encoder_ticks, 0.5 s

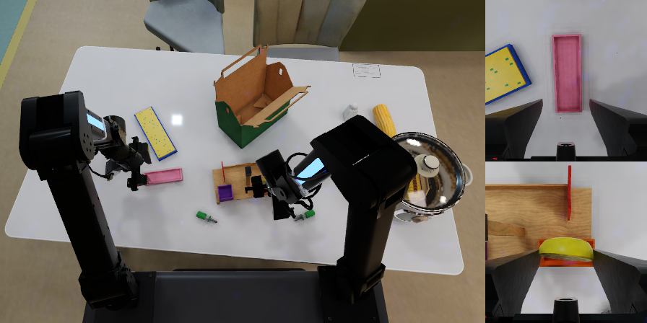R joints 32 114 34 14 13 -160, 287 -103 86, 38 5 -92, 12 -99 0, 56. L joints 11 136 68 -23 16 -83, 348 279 55, 1 -22 -98, -100 -8 1, 63. Camera -3 -4 912, 40 -2 -92, -4 -100 0
2413,3349,2437,2204,2198,224,56,2173,3591,2822,1791,2226,1107,63

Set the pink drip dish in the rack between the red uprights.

2406,3396,2436,2253,2193,218,16,2173,3591,2822,1791,2226,1107,64
